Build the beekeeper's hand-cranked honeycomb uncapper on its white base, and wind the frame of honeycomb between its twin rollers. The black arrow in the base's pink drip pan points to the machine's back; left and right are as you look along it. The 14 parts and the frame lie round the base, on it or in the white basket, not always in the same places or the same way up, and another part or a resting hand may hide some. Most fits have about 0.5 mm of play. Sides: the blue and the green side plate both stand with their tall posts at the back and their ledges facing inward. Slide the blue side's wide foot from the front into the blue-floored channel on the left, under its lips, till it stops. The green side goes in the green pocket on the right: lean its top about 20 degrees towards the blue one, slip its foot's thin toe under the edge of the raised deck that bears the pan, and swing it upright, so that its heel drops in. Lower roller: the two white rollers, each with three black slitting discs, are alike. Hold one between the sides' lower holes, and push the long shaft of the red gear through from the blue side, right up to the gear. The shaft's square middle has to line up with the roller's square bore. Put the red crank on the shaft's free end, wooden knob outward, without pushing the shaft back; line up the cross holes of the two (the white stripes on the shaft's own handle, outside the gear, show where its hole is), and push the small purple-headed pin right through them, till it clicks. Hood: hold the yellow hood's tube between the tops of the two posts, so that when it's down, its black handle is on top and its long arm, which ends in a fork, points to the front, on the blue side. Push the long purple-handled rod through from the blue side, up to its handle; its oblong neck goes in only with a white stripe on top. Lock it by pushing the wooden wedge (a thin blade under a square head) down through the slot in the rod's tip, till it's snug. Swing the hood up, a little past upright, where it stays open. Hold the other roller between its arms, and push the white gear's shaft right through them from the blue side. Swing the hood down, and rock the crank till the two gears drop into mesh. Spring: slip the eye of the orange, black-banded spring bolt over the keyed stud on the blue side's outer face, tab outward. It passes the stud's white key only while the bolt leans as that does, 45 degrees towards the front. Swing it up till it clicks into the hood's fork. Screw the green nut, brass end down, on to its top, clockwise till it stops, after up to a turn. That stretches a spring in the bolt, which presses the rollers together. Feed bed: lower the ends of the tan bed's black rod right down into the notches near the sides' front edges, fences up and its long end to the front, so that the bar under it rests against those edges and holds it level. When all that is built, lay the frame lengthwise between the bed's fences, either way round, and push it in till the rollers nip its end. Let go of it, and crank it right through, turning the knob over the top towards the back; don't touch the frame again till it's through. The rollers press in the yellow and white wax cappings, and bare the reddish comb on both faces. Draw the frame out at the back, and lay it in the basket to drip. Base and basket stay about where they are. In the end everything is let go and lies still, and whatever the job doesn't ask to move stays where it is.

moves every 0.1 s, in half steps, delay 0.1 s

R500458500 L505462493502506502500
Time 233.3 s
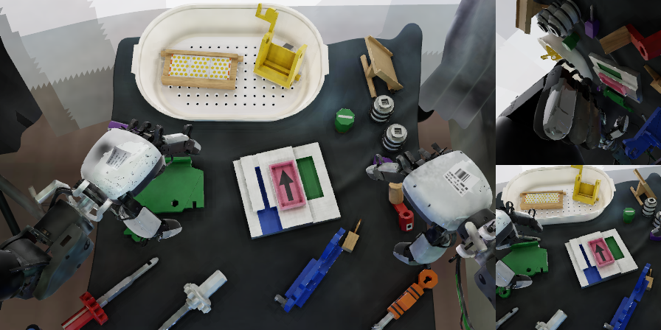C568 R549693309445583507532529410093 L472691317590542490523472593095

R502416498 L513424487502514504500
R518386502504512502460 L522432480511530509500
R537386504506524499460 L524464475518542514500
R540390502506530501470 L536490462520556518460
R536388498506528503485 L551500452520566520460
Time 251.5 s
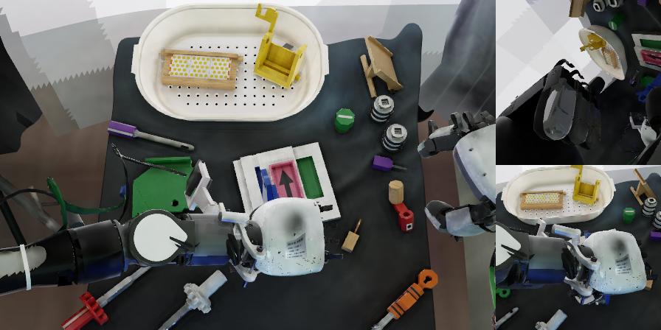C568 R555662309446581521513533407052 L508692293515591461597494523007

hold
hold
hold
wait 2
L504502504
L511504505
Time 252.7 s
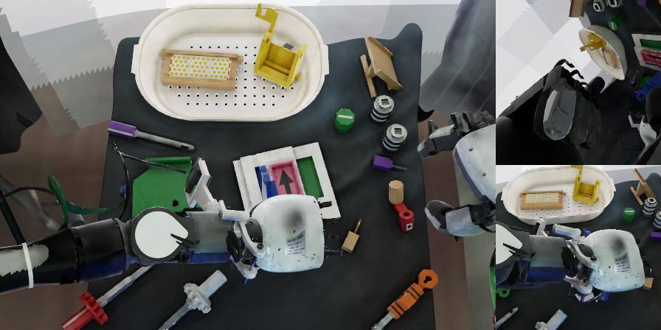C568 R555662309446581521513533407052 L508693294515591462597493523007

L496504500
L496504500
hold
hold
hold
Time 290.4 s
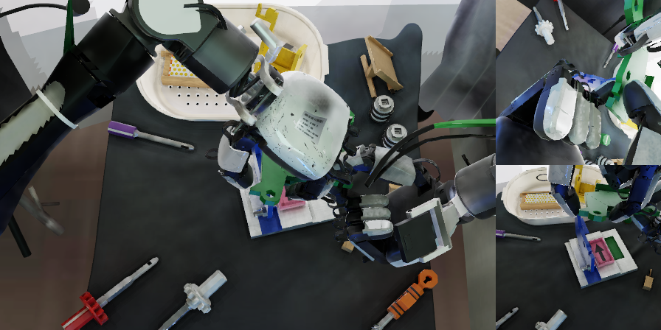C568 R522656310420503560526412539008 L504648303477570432597514482039

R498534504479530512496 L461442530505468487500
R498536504479530510496 L434476519504452481500
R499536506479530510496 L401508513502438480500
R497534506479528512496 L383516516503428475500
R495536507479528512496 L377520515505424473500
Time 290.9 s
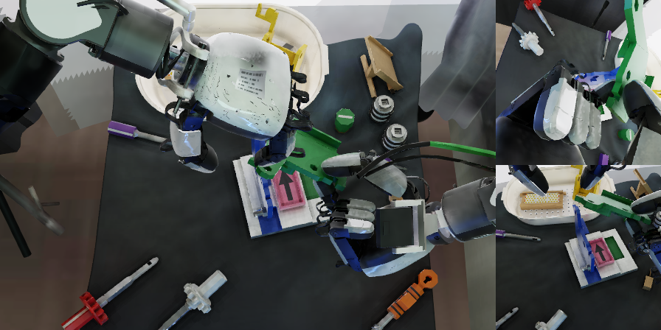C568 R522663312436508577544422545008 L493640308510572431599502516039

R493536507479528510496 L377524513503424474500
R492536505479528510496 L376530511503422474500
R490534503479528512496 L376534511503422474500
R492536503477528510496 L376536507503422474500
R492536505477528510496 L376538505501422474500
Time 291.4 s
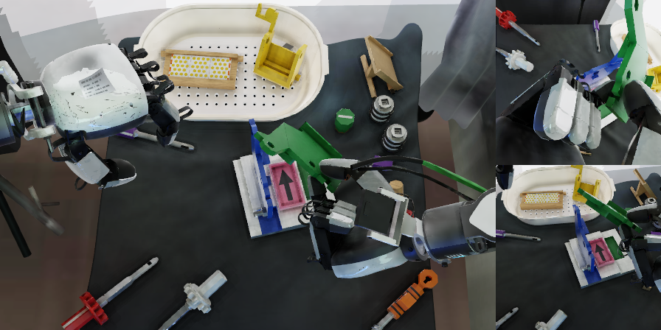C568 R521671315460519589565438543008 L464647312566564461564479574039

R492534505479528512496 L390532502497430476500
R492522501489516507496 L417528499494448483500
R492524499487516505496 L430520501489450487500
R494518499490512503496 L473528469480476486500
R494510497 L489524471488490485500
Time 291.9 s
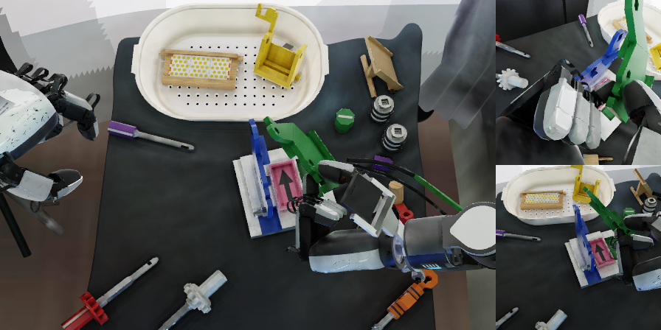C568 R520677316475528593577447537008 L446652313582556489528476593039

R495504494 L474512505507482487500
R496514500490510505496 L463516516508468481500
R496514500490510505496 L435518531512452485500
R494522501487516507496 L392532548516426484500
R492530503483522510496 L361542559519410490500
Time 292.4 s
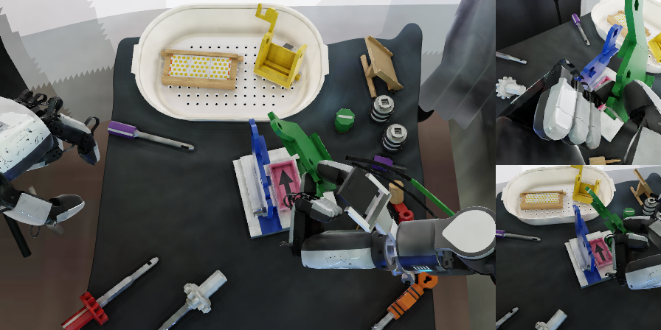C568 R520678317480532593581452534008 L449653307588545484528479594039

R492536505479528510496 L338554562520402496500
R490536503479528510496 L331556552519404504500
R490534503479528510496 L341556535515416506500
R490522499487516507496 L389544512507446509500
R490510497 L459528492498482504500
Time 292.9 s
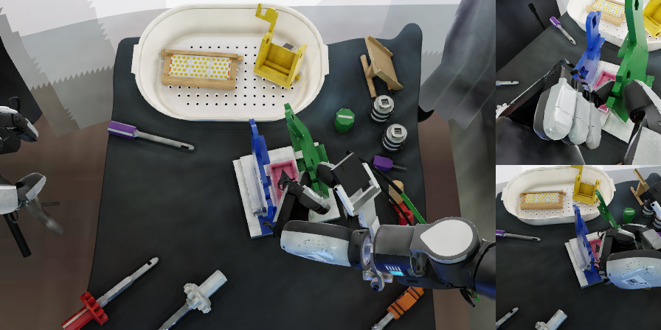C568 R520686319500547588592465518008 L425661316586538535475471592039

R493504495 L503508492
R496504496
R498504496
R498502496
R498502496
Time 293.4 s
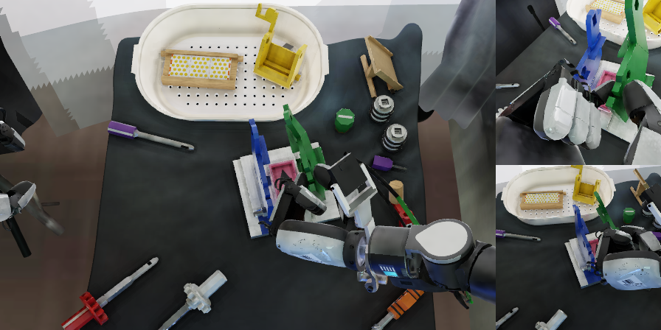C568 R519686319500547588592465519008 L426663315586537534475472593039

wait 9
R498502504496500498496
R499504510490498497496
R495502513492496497496
R498500514492498499496
R499500510
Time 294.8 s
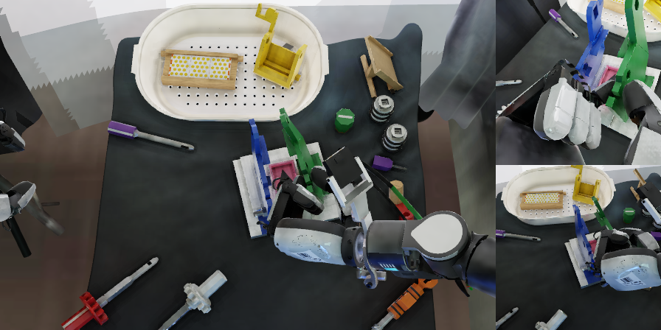C568 R519688319500554584591465523008 L426663315586537534475472593039

R499498506
R500498504
hold
R502498504
R502498504
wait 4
R498502496
R495506490
R497506490
R497504492
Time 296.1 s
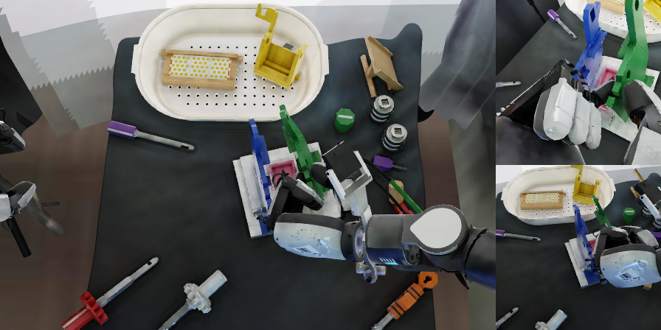C568 R518688320500554584591465523008 L426663315586537534475472593039

R498502496
hold
hold
R502506500
R504510502
R504514502
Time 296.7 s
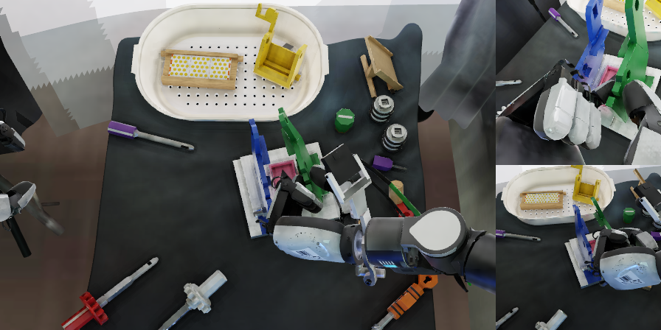C568 R518689319499555584591466524008 L426663315586537534475472593039

R502514502
R501508506
R497504508
R500504502506500499496
R503506494510500501496 L500500500500500500496
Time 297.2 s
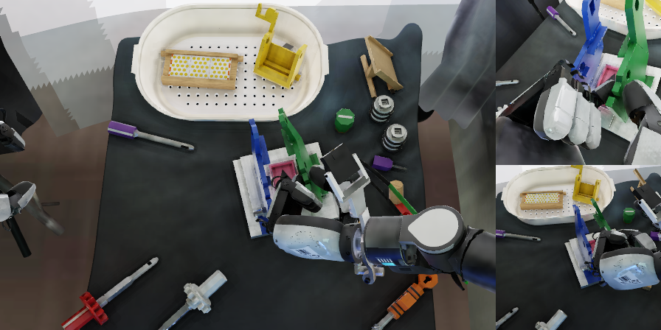C568 R518690320499553585591466523008 L426663315586537534475472593039

R505510487512502503496
R501512488510502503496
R503512492
R504508496
R500504496
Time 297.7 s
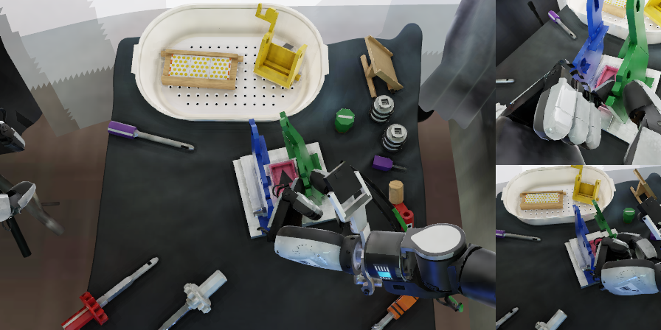C568 R518691319499546589591465520008 L426663315586537534475472593039

R500502496
R500502496
R500502496
hold
R498502498500498504496
R496502500503496506496
R498502500501498508496
R498502500499500510496
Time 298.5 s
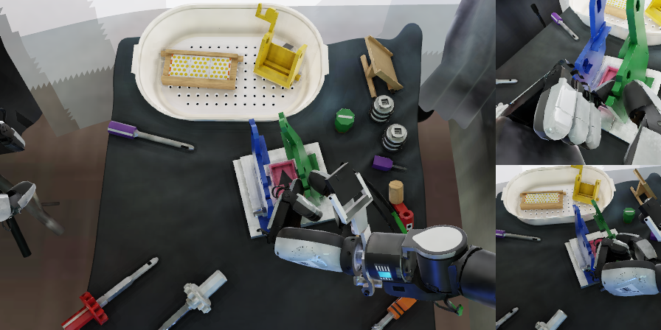C568 R518691319496545589592467521008 L426663315586537534475472593039

R500502500497500510496
R498502500497500510496
R502500502497500512496
R504500502498498514496
R506502501498498516496
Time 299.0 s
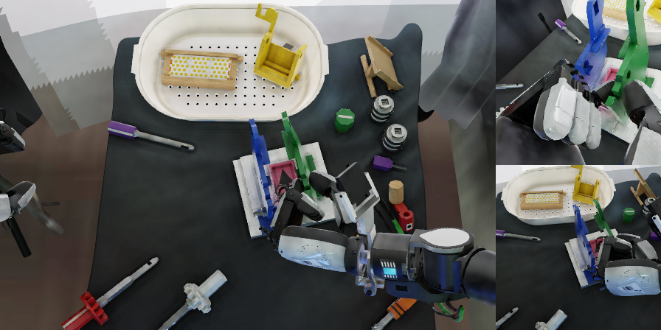C568 R518691319492546588595475521008 L426663315586537534475472593039

R506502503498500516496
R506502503498500514496
R504502504498500514496
R504504504498500514496
R504504502498500514496
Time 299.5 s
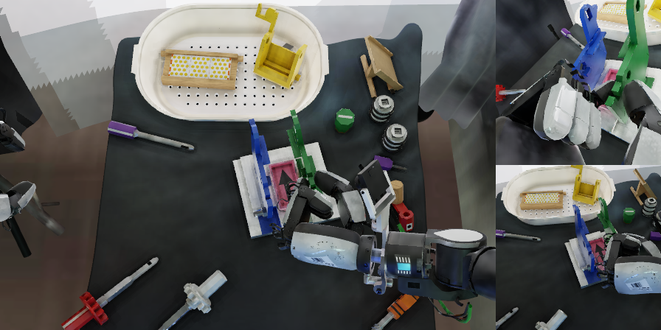C568 R520691319486547587597489522008 L426663315586537534475472593039

R504504502497500512496
R504504502497500510496
R504504502499500510496
R504506502499500510496
R502506502499500506496
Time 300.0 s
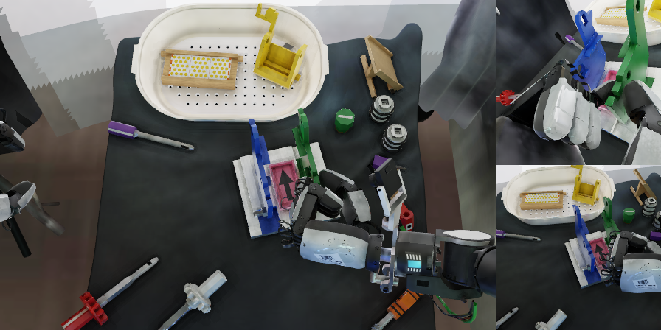C568 R521692320482547586597497522008 L426663315586537534475472593039

hold
hold
hold
R498502500500500502523
R498502500500500502523
R498502500500500500517
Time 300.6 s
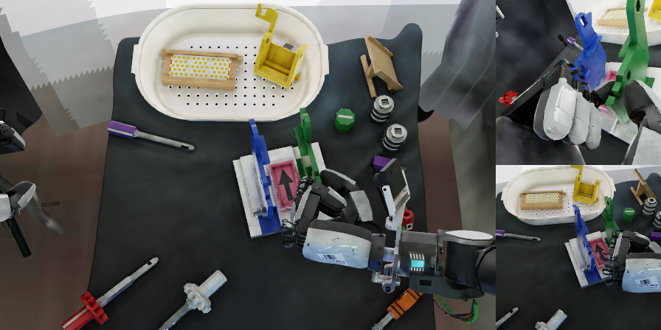C568 R521692319480547586597500523014 L426663315586537534475472593039

R502500502500502500511
R504498504500502500508
R504498502500500500506
R502498502502500500505
R502498502502500500505
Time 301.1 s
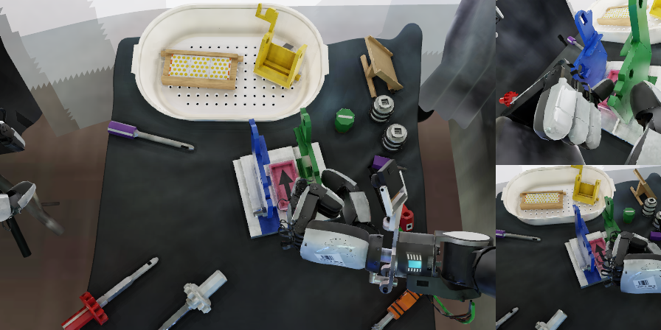C568 R521692319480547586597500522020 L426663315586537534475472593039

R502500500500500500505
R502500500500500500505
R502500500500500500505
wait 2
R513460491498502500500
R526420481496506498500
R545414503498510498528
R557436526496514498528
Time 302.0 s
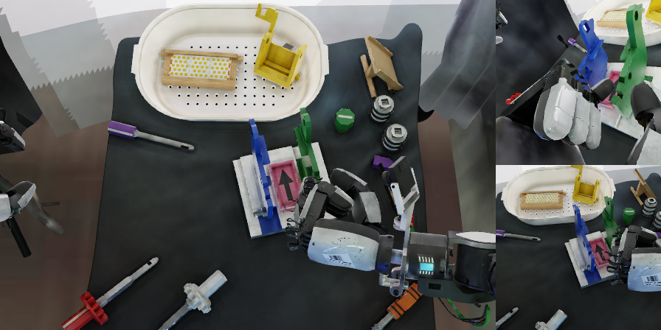C568 R524685317482550585598501521024 L426663315586537534475472593039

R567456541496516496523
R545470529500510496514
R548482531498512498509
R556496536492514499507
R563496542492516499506
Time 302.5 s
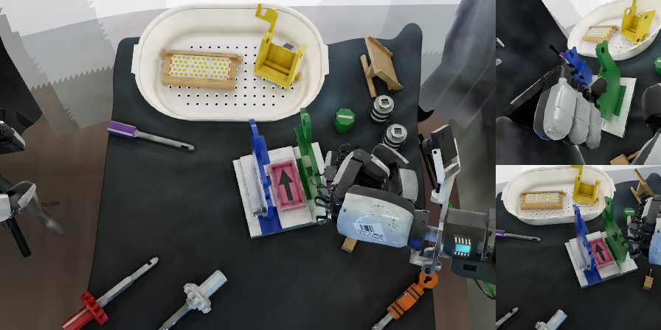C568 R537678325492557582600501509045 L426663315586537534475472593039

R565508543492516499505
R559524540492516499500
R550532535492514499500
R528526519492508499500
R514526515
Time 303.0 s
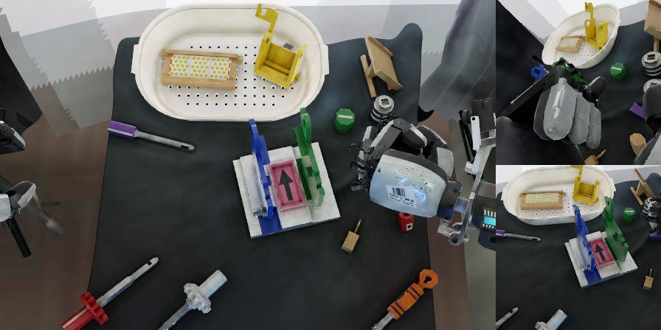C568 R551682334503562578600499496046 L426663315586537534475472593039

R507530513498502500500
R505534512
R505528510
R503522508
R503518508498502500500
